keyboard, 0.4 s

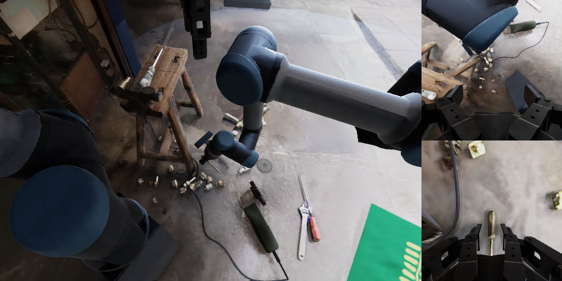R -23 903 491, -25 94 24, 68 -1 74, 26. L -28 201 347, 0 100 -2, 22 -2 -97, 85. Camera 506, 0 83 55, 100 0 0

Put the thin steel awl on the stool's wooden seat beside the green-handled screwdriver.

R> a1 f1
